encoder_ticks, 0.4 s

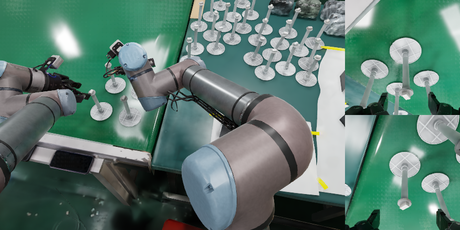R joints 120 -57 84 -153 -98 12, 658 194 179, 59 17 -79, -29 96 0, 87. L joints 99 -81 117 -148 -121 52, 559 385 171, 40 -46 -79, 76 65 0, 65. Camera 9 8 880, 53 4 -85, 2 -100 -4
3419,1402,2998,305,932,2180,87,3171,1124,3376,363,675,2640,65

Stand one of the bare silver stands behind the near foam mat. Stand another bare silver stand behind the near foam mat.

3415,1438,2984,280,928,2180,66,3148,1157,3383,312,685,2616,66
